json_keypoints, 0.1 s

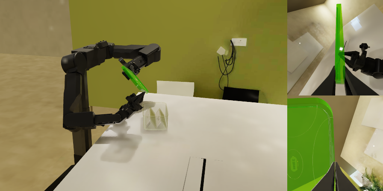R 476 -264 276, 64 0 77, 76 -17 -63, 1. L 368 -138 336, 53 -85 0, -65 -41 -64, 13. Camera 992 -1666 807, -32 88 -34, 94 34 0
{"right": {"points": [399.5, -263.6, 183.5, 468.2, -261.9, 282.4, 483.9, -265.4, 269.4]}, "left": {"points": [304.0, -36.6, 335.9, 356.7, -145.2, 325.6, 378.5, -131.6, 346.8]}}

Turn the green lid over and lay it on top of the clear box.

{"right": {"points": [419.8, -257.2, 194.4, 474.5, -264.9, 301.4, 491.2, -267.6, 290.8]}, "left": {"points": [303.5, -41.7, 346.3, 358.8, -148.4, 338.4, 370.0, -141.8, 353.7]}}
